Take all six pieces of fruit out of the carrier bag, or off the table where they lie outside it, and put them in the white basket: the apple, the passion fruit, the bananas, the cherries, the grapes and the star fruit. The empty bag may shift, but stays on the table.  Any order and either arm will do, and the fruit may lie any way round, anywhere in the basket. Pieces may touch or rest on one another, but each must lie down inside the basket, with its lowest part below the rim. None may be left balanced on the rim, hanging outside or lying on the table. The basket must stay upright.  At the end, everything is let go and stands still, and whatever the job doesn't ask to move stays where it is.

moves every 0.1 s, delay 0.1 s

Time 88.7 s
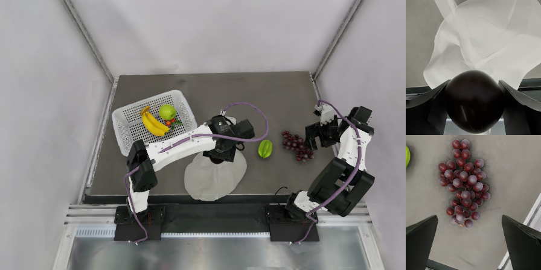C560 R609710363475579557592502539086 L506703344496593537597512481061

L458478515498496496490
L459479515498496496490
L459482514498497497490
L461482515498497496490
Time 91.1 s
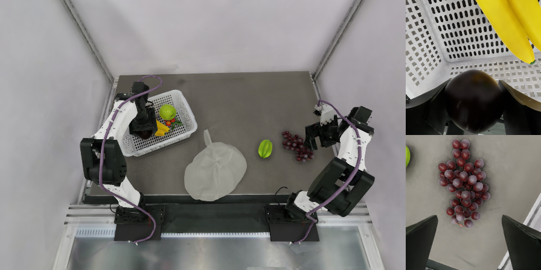C560 R609710363475579557592502539086 L429715374487597521598509520061

L488529515509495495490
L495517515509496496490
L499514517510497496490
L501511518511497496490
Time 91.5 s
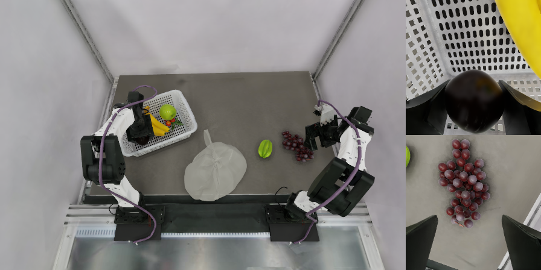C560 R609710363475579557592502539086 L424726374487597521596507526061

L501511515509496496490
L501510513508496496490
L503506515508496496490
L504504514508496496490
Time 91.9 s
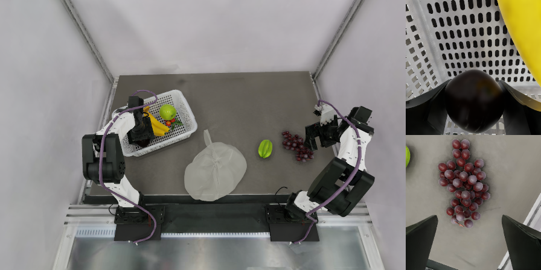C560 R609710363475579557592502539086 L423732374487596524596506528061

L504502513507497496490
L504501513506497496490
L504500512506498497490
L504501511505498497490
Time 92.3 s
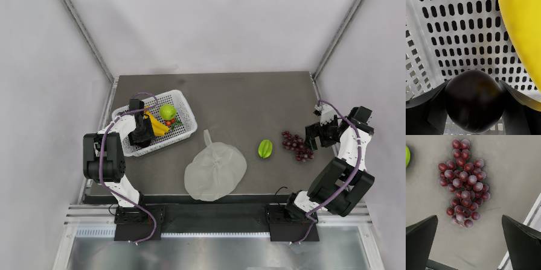C560 R609710363475579557592502539086 L424736375487596526595505529061

L504501510505498497490
L504498511505498497490
L504495510505498497490
L504493510504498497490
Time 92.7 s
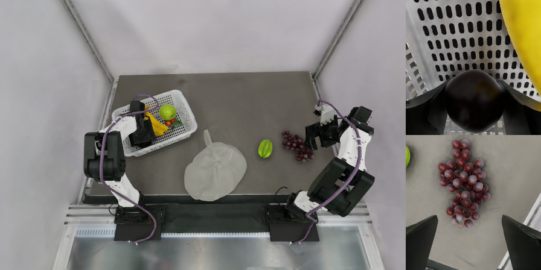C560 R609710363475579557592502539086 L424738375487595527595505530061

L504492510504498497490
L504492510504499497517
L504493509504499497517
L504493509504499497516
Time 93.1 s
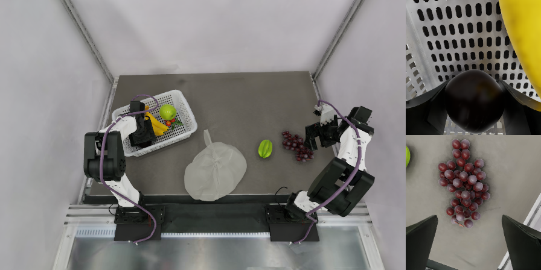C560 R609710363475579557592502539086 L424738375487595527595504530068

L503493508503499498500
L502493507503499498500
L500493507
L500494506
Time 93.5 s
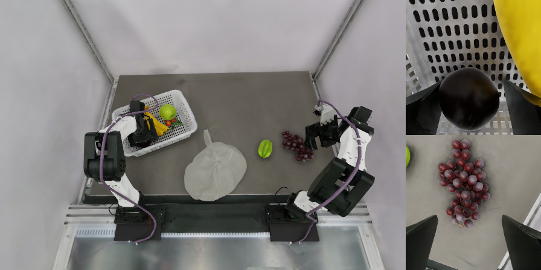C560 R609710363475579557592502539086 L425738376489595528595502531076

L499495505
L499496503
L499498501
L499498500
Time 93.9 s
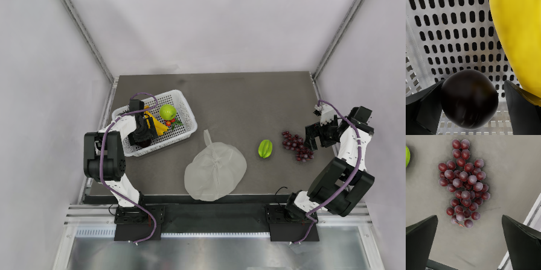C560 R609710363475579557592502539086 L425737377489595529595501532076

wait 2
L500492500
L500485500
L500475500500502501500
L501467498498503501500
L506459494496506501510
L511454489494509501510
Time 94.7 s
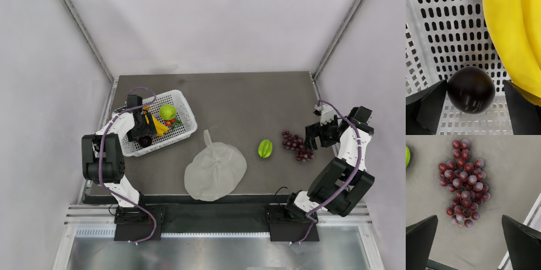C560 R609710363475579557592502539086 L424729380489594533595500532078

L522454484493511501508
L531456480492513500500
L539466478492513500500
L540475477493511501500
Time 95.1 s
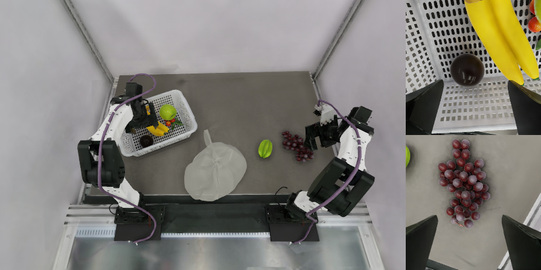C560 R609710363475579557592502539086 L430713382492593535597499524086

L540483478494509501500
L540486480496508501500
L540487484498506501500
L539488487500505501500
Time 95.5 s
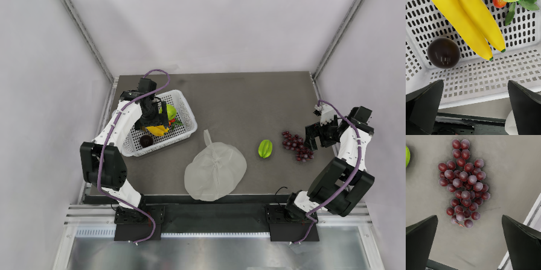C560 R609710363475579557592502539086 L443707378497594533599499512086

L540490488501505501500
L540492490501505502500
L540493491502505502500
L540494493502505502500
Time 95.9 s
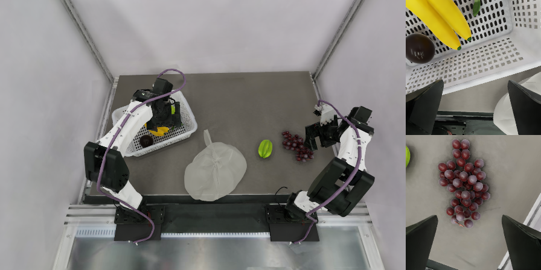C560 R609710363475579557592502539086 L458703376501593536600497504086

L539499494501505502500
L539503494501505502500
L540507495500505502500
L541509496501505503500
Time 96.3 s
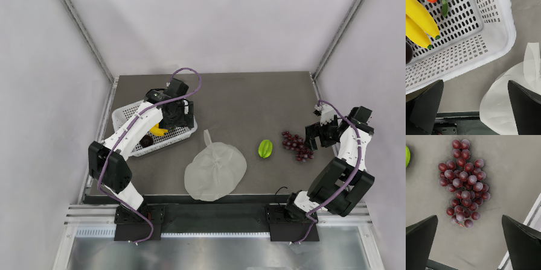C560 R609710363475579557592502539086 L471699374507591540600494496086

L543508498502505502500
L544507500503506502500
L544507501504506501500
L545507502504506500500
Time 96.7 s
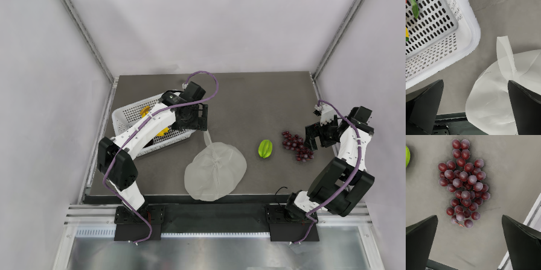C560 R609710363475579557592502539086 L485700373511591541599494488086

L545509502504506500500
L546509502504506500500
L546510502504506500500
L546511501505507500500
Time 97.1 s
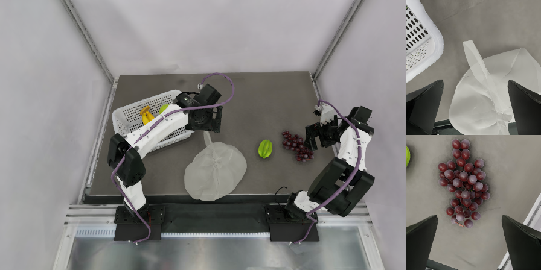C560 R609710363475579557592502539086 L499700372517589543598492480086

L546511501505507499500
L547511501505507499500
L548511501505507499500
L549512501505507499500
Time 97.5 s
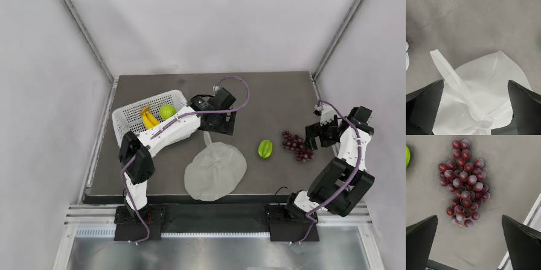C560 R609710363475579557592502539086 L512701371523587544595489471086

L548514500504507499500
L548515500504507498500
L547515500504507498500
L548516499504507498500
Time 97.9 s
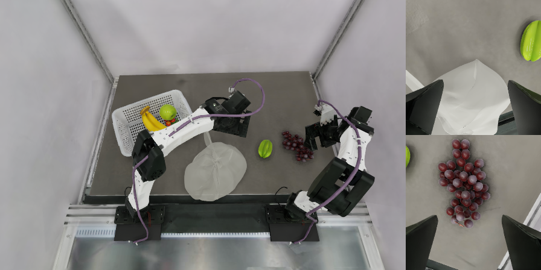C560 R609710363475579557592502539086 L526703371529584545592487464086

L549517498504508498500
L550518497504508497500
L549521496504509498500
L548522495504509497500
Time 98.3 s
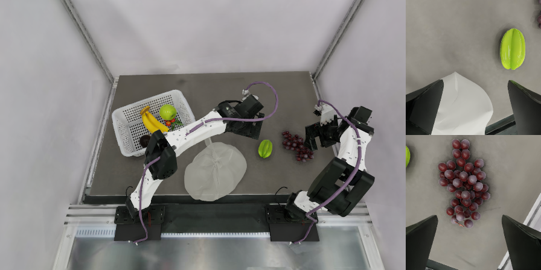C560 R609710363475579557592502539086 L540705371536581546589484458086

L536518496503507498500
L533519495503507498500
L531517496503507499500
L532517497503507498500
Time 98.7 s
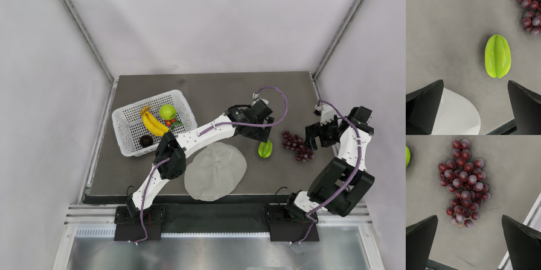C560 R609710363475579557592502539086 L550709370541579545587483453086

L526517496502506499500
L521520494501506500500
L519518495501506500500
L520516495502506499500
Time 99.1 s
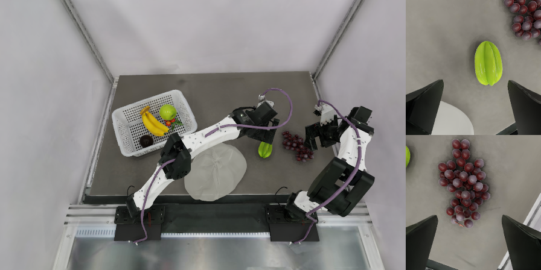C560 R609710363475579557592502539086 L555711370544578545585481450086

L520517495502506499500
L518517493502505500500
L518518494501505500500
L517518494501505500500
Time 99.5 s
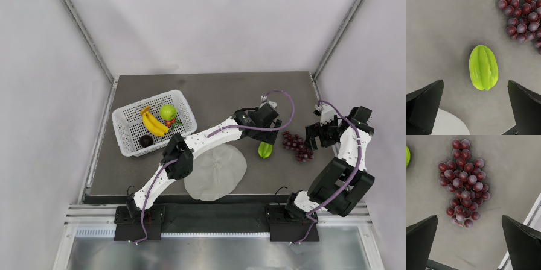C560 R609710363475579557592502539086 L559713370546577545583480448086

L517517495501505500500
L513515495501504501500
L511512495501504501500
L509511494501503501500
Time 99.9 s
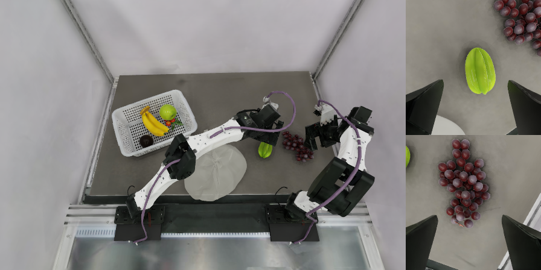C560 R609710363475579557592502539086 L561714370548576544582480447086

L508512494501503501500
L508512494501503501500
L508512494501503501500
L506512494501503502500
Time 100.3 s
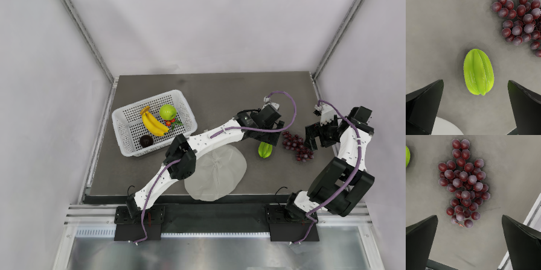C560 R609710363475579557592502539086 L562714370549575544582479446086

L503512496500502502500
L500508499
L498504502
L498501502
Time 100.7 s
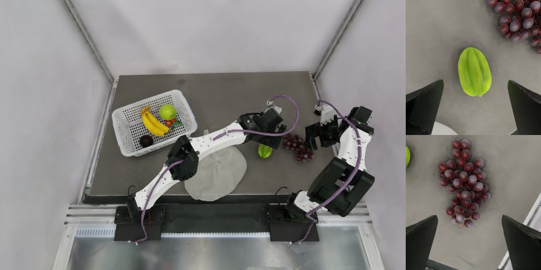C560 R609710363475579557592502539086 L564717368549576543580481444086

L498501502
L497501502
L497501502
L497501501
L498501500
L498501500
L498501500
L498501500
L499501499
hold
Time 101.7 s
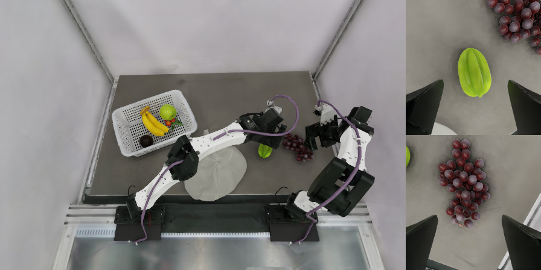C560 R609710363475579557592502539086 L564717368549576543580480444086

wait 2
L501508500499499502500
L503517500498497504500
L506528501497496506500
L507531502497495507500
L505523501497495506500
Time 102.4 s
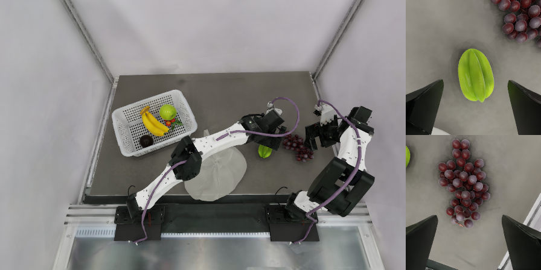C560 R609710363475579557592502539086 L565723369546578542582482445086

L503517499499496504500
L502510498500497501500
L503507497
L505509497
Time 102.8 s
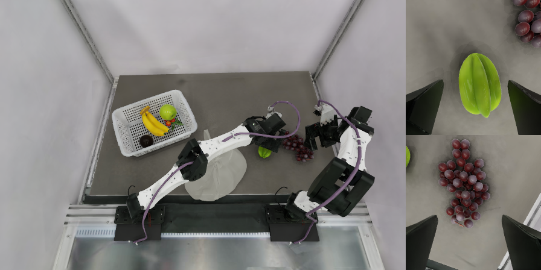C560 R609710363475579557592502539086 L565731370540582541584485448086

L508503498502499498500
L510499500503499496500
L510501500503499497500
L509505499502499498500
